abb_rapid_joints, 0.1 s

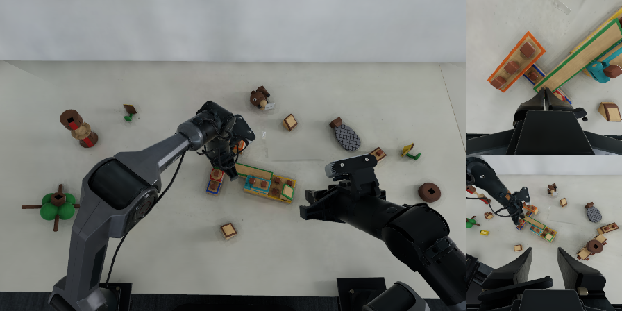R joints 32 52 -42 1 48 19, 204 -167 233, 51 31 -80, 26 -94 -20, 44. L joints -37 127 -94 0 62 24, 349 45 44, 0 2 -100, -86 -50 -1, 0. Camera 2 2 849, 42 1 -91, 1 -100 0
T_ROB_R: MoveAbsJ [31.9,51.7,-42.4,1.4,48.1,19.1], vmax, fine, tool0;
T_ROB_R: g_MoveTo 44.1;
T_ROB_L: MoveAbsJ [-37.2,126.7,-93.7,0.1,61.5,24.2], vmax, fine, tool0;
T_ROB_L: g_MoveTo 0.0;

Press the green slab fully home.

T_ROB_R: g_MoveTo 44.6;
T_ROB_L: MoveAbsJ [-37.2,126.9,-92.8,-0.3,61.2,24.4], vmax, fine, tool0;
